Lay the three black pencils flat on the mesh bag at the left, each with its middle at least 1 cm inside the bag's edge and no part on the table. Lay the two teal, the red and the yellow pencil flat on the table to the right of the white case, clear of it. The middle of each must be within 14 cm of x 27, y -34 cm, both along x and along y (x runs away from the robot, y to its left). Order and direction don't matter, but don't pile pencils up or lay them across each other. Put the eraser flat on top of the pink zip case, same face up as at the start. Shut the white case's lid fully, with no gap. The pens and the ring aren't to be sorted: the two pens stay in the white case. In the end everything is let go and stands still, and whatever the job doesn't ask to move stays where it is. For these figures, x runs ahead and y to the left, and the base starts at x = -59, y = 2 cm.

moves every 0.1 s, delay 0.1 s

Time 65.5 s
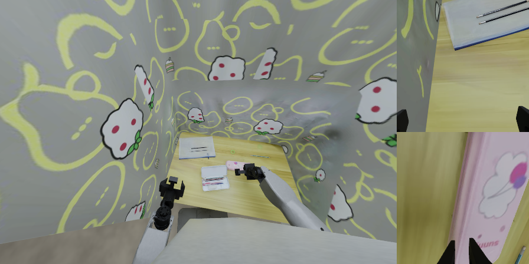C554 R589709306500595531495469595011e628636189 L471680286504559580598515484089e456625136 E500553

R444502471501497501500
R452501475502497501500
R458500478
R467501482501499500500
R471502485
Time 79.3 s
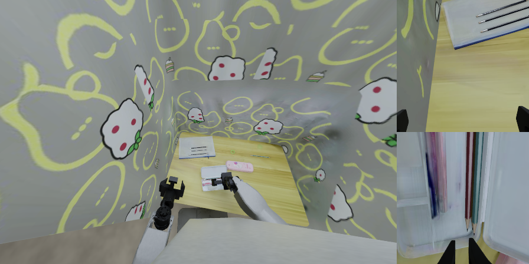C554 R554713294499596526491474596011e611644188 L471680286504559580598515484089e456625136 E500553

R497500499
R498500499
R498501499
R498500499
hold
hold
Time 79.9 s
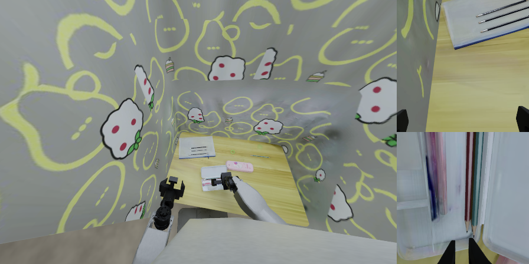C554 R554714294498597526490474596011e610644189 L471680286504559580598515484089e456625136 E500553

hold
R496508505
R493514509
R493513509
R494509508
R496508508
R497506505
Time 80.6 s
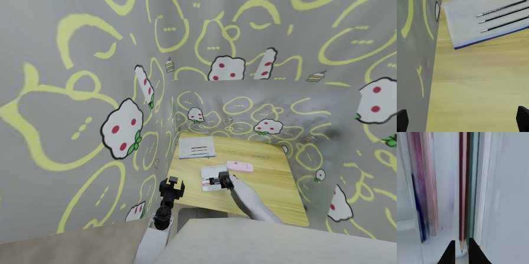C554 R551719297498597526490474596011e607646191 L471680286504559580598515484089e456625136 E500553

R498506503
R498506502
R499506501
R498505502
R499504502
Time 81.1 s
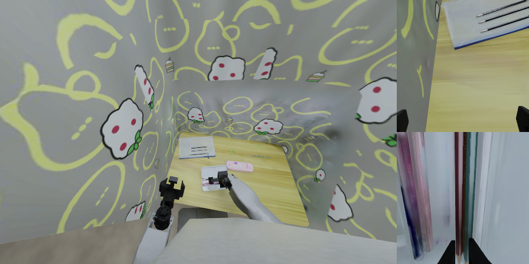C554 R550722298498597526490474596011e605646192 L471680286504559580598515484089e456625136 E500553

R499504500
R499505497
R500504497
R500503497
R500503497
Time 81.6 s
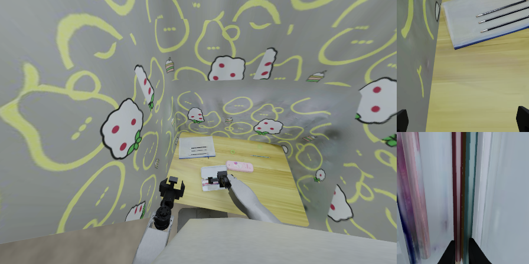C554 R550723299498596527490473596011e605647192 L471680286504559580598515484089e456625136 E500553

R500502497
R500502497
R500503497
R500502497
R500502497
R500502498
R500501498
R500501498
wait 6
R502500499
R504500498
R503500497
R502500496
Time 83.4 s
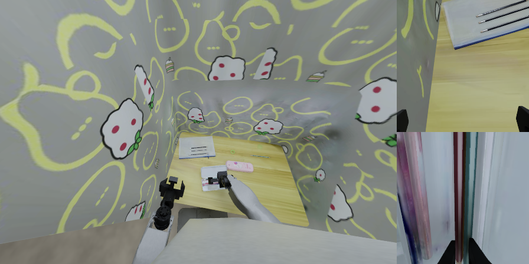C554 R549723298498596527490473596011e605646192 L471680286504559580598515484089e456625136 E500553

R502500495
R503500495
R503494499
R503486505
R511478503501500500500
